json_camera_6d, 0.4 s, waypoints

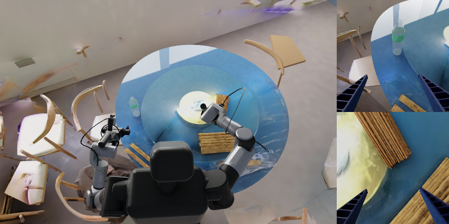R 329 65 1415, 31 15 94, 74 58 -34, 103. L -311 86 1248, 8 -43 90, 100 6 -6, 103. Camera 1348, -1 -50 -86
{"right": {"position": [0.329, 0.065, 1.415], "rotation": [0.591, -0.804, -0.068, 0.743, 0.576, -0.341], "gripper": 0.103}, "left": {"position": [-0.311, 0.086, 1.248], "rotation": [0.033, -0.899, -0.436, 0.996, 0.064, -0.056], "gripper": 0.103}}

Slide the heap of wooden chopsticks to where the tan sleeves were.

{"right": {"position": [0.349, 0.056, 1.426], "rotation": [0.515, -0.852, -0.095, 0.795, 0.517, -0.317], "gripper": 0.103}, "left": {"position": [-0.311, 0.086, 1.248], "rotation": [0.033, -0.899, -0.436, 0.996, 0.064, -0.055], "gripper": 0.103}}
